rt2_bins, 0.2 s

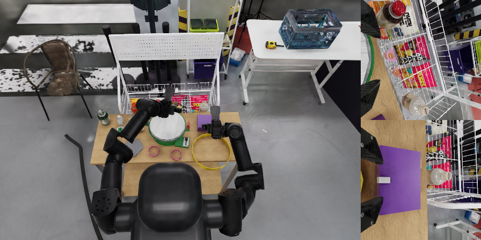R 571 -239 193, 61 -1 -79, -1 -100 1, 58. L 692 -9 219, 61 -20 -76, -31 -95 0, 71. Camera -147 -31 1361, 54 -1 -84, -2 -100 1

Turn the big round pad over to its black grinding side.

0 128 128 128 128 128 128 102 128 129 116 128 128 128 61
